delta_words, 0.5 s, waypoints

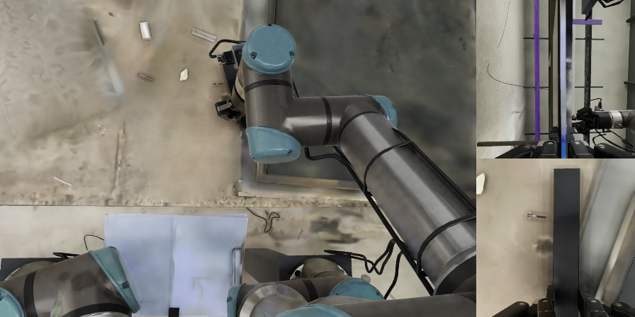R 111 836 230, 1 100 -5, 97 0 25, 29. L -33 914 -195, 5 -5 100, 0 -100 -5, 10. Camera 863, 11 98 16, 99 -12 0

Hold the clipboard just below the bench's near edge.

R down 8 near 2 tipaway 0 close 28 L right 2 down 2 away 50 tipaway 0 close 10
